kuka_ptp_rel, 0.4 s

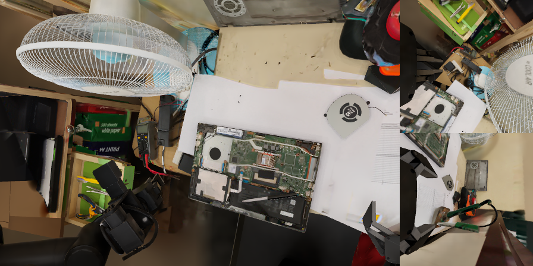R joints 54 -11 0 -116 -5 -16 4, 247 -223 104, 94 17 -29, 19 -98 2, 107. L joints 66 76 -12 -144 84 -27 72, 135 338 89, 30 30 -90, 62 -79 -6, 20. Camera 325 -144 855, -5 44 -90, 18 -88 -44

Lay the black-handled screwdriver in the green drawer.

L: PTP_REL {A1 -26.33, A2 -8.64, A3 -10.03, A4 -1.43, A5 9.65, A6 27.85, A7 13.26}
L: GRIP(20.5)
